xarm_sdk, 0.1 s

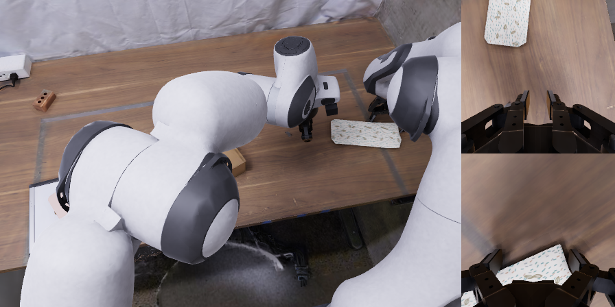R 528 -587 8, -1 1 -100, -62 -78 0, 85. L 490 -286 112, -6 -27 -96, -98 21 0, 24. Camera 32 27 897, 48 -10 -87, -21 -98 0
right.set_servo_cartesian([528.1, -587.4, 8.0, -180.0, 0.6, -38.7])
right.set_gripper_position(847)
left.set_servo_cartesian([489.9, -286.1, 111.9, -179.9, -16.0, -102.1])
left.set_gripper_position(239)

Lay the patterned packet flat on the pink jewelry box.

right.set_servo_cartesian([518.6, -565.5, 10.2, -180.0, 0.5, -38.2])
left.set_servo_cartesian([489.9, -286.2, 112.0, -179.8, -16.0, -102.1])
left.set_gripper_position(244)
